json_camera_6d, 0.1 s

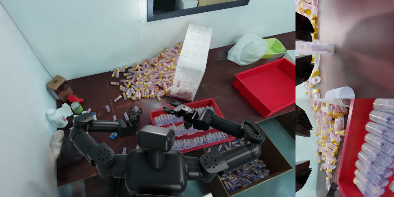R 148 51 1257, -51 -24 82, -80 49 -35, 46. L -94 86 1377, 3 -37 93, -100 -4 2, 26. Camera 1234, 0 -57 -82
{"right": {"position": [0.148, 0.051, 1.257], "rotation": [0.322, 0.838, 0.441, -0.795, 0.492, -0.354], "gripper": 0.046}, "left": {"position": [-0.094, 0.086, 1.377], "rotation": [-0.030, 0.927, 0.374, -0.999, -0.041, 0.021], "gripper": 0.026}}

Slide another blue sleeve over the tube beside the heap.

{"right": {"position": [0.148, 0.051, 1.257], "rotation": [0.321, 0.838, 0.441, -0.796, 0.491, -0.353], "gripper": 0.046}, "left": {"position": [-0.093, 0.088, 1.378], "rotation": [-0.031, 0.926, 0.375, -0.999, -0.042, 0.020], "gripper": 0.044}}
